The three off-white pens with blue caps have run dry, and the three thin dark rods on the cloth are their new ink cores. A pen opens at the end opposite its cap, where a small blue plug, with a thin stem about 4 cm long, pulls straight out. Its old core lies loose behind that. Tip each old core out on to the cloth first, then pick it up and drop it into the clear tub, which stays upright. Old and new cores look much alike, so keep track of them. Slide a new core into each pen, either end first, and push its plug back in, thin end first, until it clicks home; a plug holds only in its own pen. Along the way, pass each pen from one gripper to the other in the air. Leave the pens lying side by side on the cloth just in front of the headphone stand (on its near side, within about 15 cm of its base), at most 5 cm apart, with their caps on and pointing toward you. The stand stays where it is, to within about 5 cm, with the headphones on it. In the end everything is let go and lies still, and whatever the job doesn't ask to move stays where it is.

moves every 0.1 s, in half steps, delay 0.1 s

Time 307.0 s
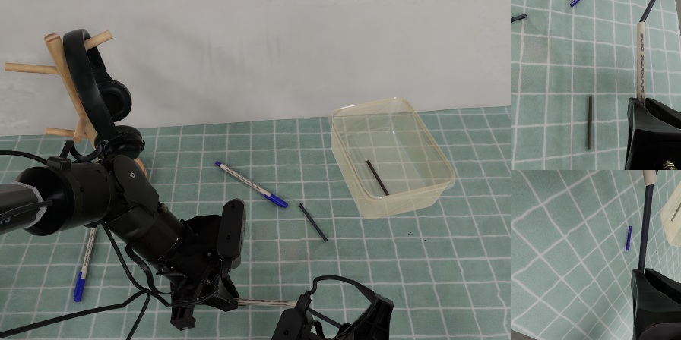C554 R529635286522580556539440570004 L492636297549585478493479402008

R493498493
R494498494
R494498494
R494496494499496499497
R496494493497498494497
R499494504497486497497
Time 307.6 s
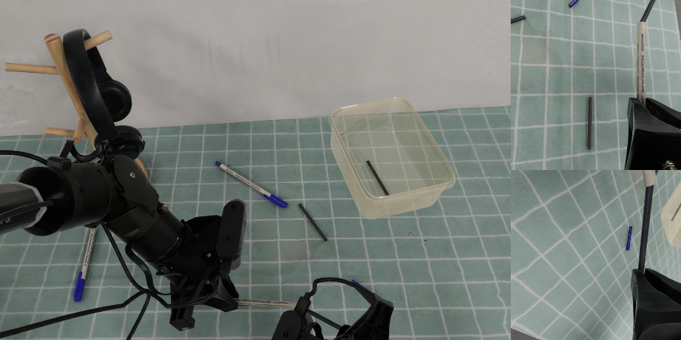C554 R529635286522580556539440570004 L492636297549585478491480402008

R502496516497474497497
R503498523499464499497
R503498528500460500497
R500500520499472501497
R497500520499474501497
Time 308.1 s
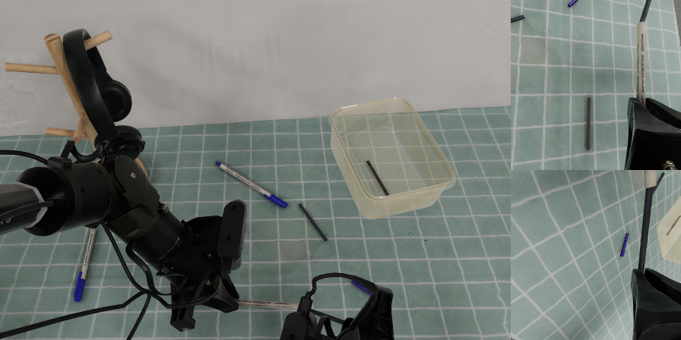C554 R530635288514580558525440576004 L492636297549585478492479403008

R499498518500474500497
R497498520500472500497
R496498518500472500497
R495500520499474501497
R493500518499474501497
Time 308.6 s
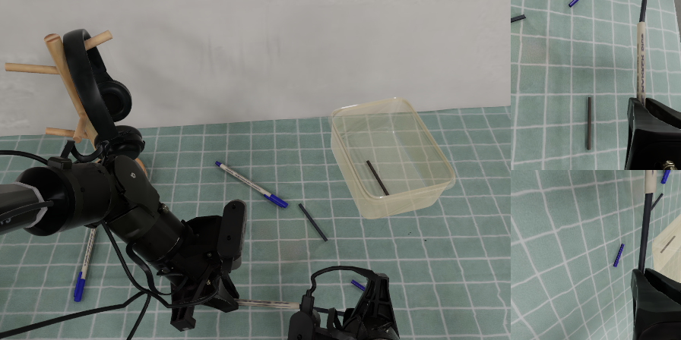C554 R530635292505580560512440579004 L492636297548585478492479402008

R494498514500480500497
R500498508500488500497
R501498504500494500497
hold
hold
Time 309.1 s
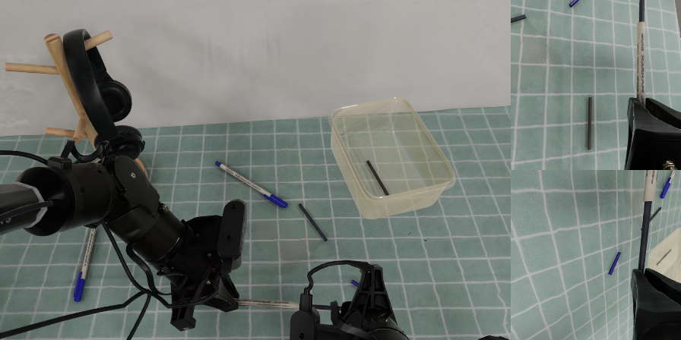C554 R529635294499580560505440580004 L492636297548585478492480402008

hold
hold
hold
hold
hold
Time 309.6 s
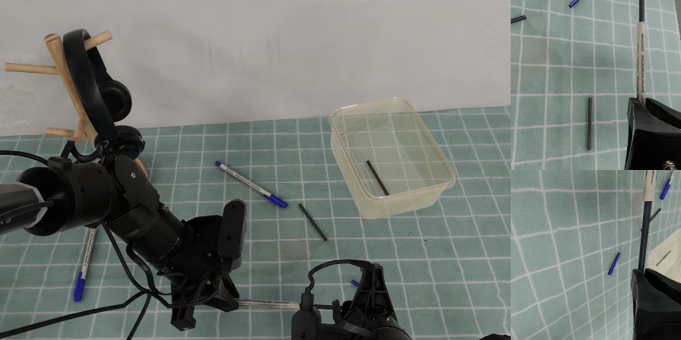C554 R529635294498580560504441580004 L492636297549585478492480402008

hold
R482502502500500503497
R462502505
R465502505
R460502506
R462502502
R462502502
R476502502
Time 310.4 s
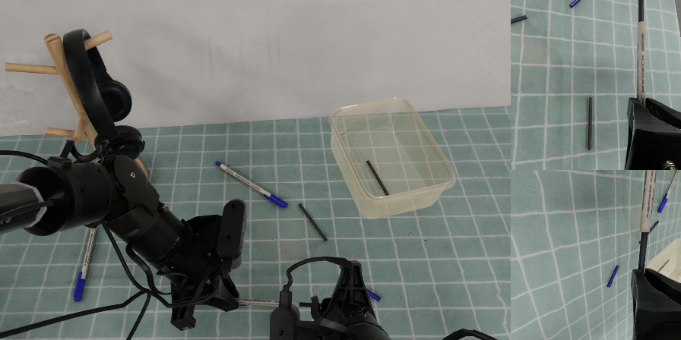C554 R523635295496580560503441580004 L492636297549585478492480402008

R480502500
R482502502
R482502502
R482502502
R482502502
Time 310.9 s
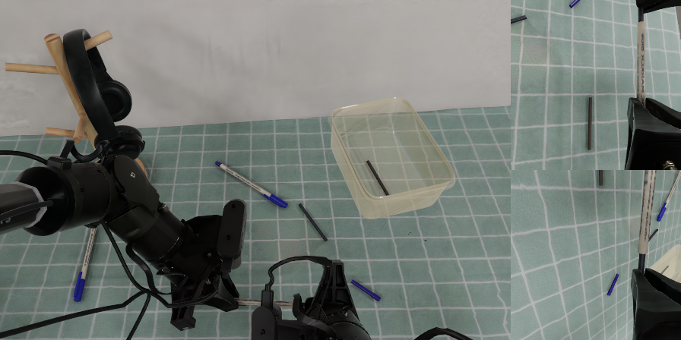C554 R518635295495580559504441580004 L492636297549585478492480402008

R482502502
R487502502
R494502500
hold
R500502500501504499517
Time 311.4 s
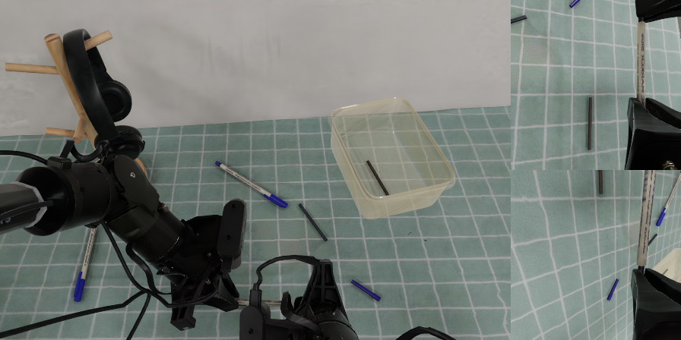C554 R515635295495580559504441580004 L492636297549585478492480402008

R500502500501504499517
R500502500501504499512
hold
hold
hold
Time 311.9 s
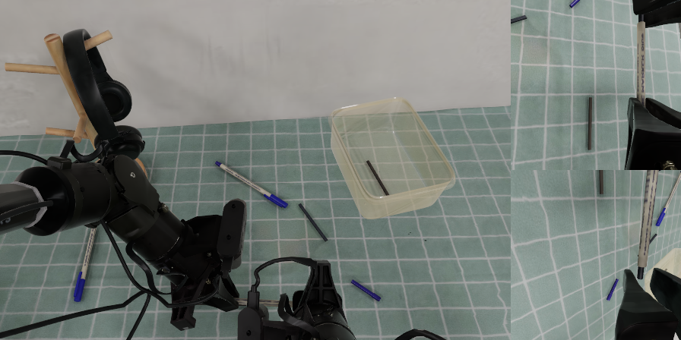C554 R515635295496580560503440580020 L492636297549585478492480402008

hold
hold
hold
hold
hold
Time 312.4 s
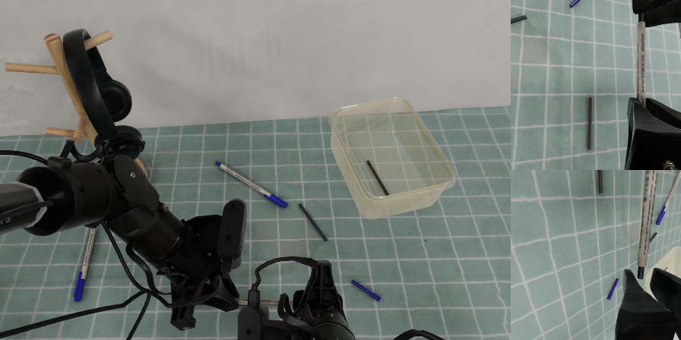C554 R515635295497580560504440580020 L492636297549585478492480402008

R528504503493506496500
R557508502487512493500
R568518508476520493500
R567526512469524495500
R555530512465526502500
R545530511463524506500
